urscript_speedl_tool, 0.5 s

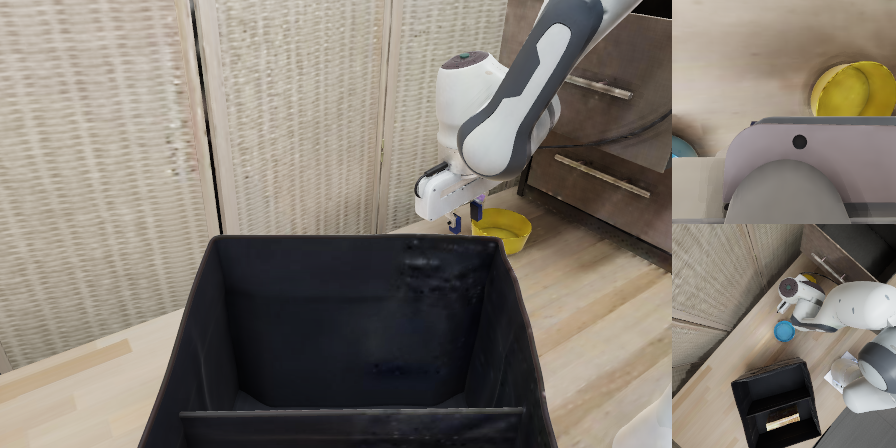R 237 477 790, 16 98 11, 83 -19 52, 40. Camera 566, 0 52 85, 100 0 0

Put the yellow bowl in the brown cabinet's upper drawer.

speedl(in_tool([0.001, 0.020, 0.013, 0.02, -0.01, 0.00]), a=5)
rq_move(123)
